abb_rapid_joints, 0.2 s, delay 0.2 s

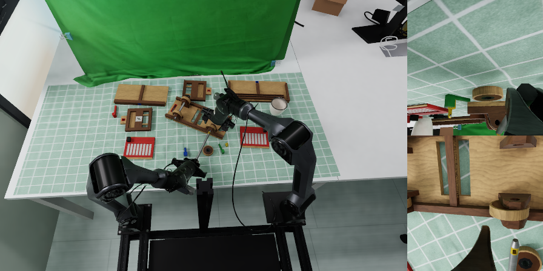R joints 38 113 -85 1 52 64, 350 -28 93, 19 17 -97, -43 -87 -24, 62. L joints -69 91 -25 98 27 48, 197 62 40, 60 -30 -75, 47 88 2, 16. Camera -170 45 951, 48 -3 -88, -5 -100 1
T_ROB_R: MoveAbsJ [37.8,112.9,-84.7,0.9,52.0,63.5], vmax, fine, tool0;
T_ROB_R: g_MoveTo 62.1;
T_ROB_L: MoveAbsJ [-68.8,91.1,-25.1,97.7,26.9,48.4], vmax, fine, tool0;
T_ROB_L: g_MoveTo 15.7;

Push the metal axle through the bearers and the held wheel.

T_ROB_R: MoveAbsJ [37.8,112.2,-85.4,0.9,52.6,63.5], vmax, fine, tool0;
T_ROB_R: g_MoveTo 63.0;
T_ROB_L: MoveAbsJ [-72.9,87.6,-23.8,93.7,31.2,48.3], vmax, fine, tool0;
T_ROB_L: g_MoveTo 0.0;
